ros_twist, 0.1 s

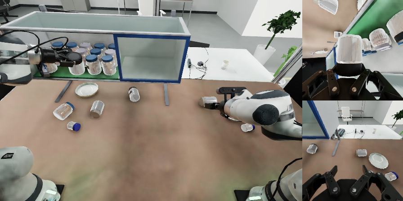R 405 -329 260, 75 -1 -66, 3 -100 4, 88. L 587 454 413, 65 -64 -41, 75 63 20, 80. Camera -144 34 822, 71 -1 -71, 2 -100 3

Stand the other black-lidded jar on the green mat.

right_twist: {linear: {x: 0.000, y: 0.000, z: 0.000}, angular: {x: 0.00, y: 0.00, z: 0.00}}
right_gripper: {position: 0.088}
left_twist: {linear: {x: 0.076, y: 0.083, z: -0.019}, angular: {x: -0.22, y: 0.08, z: 0.67}}
left_gripper: {position: 0.062}
